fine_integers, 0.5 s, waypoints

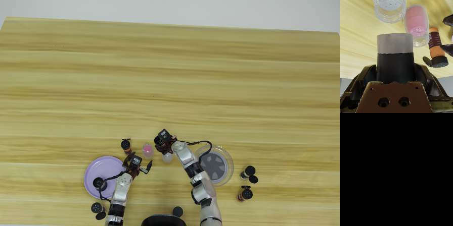R 406 34 151, 46 51 -73, -71 70 5, 53. L 348 114 88, 80 -35 -48, 40 92 0, 78. Camera 21 -2 1218, 44 0 -90, 5 -100 2
40592,3429,15074,-9193,22498,4231,5298,34769,11408,8819,4266,20363,-2513,7811

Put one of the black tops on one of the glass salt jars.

41107,3220,15151,-9258,22327,3804,1193,35106,11855,8911,4239,20454,-2490,7864
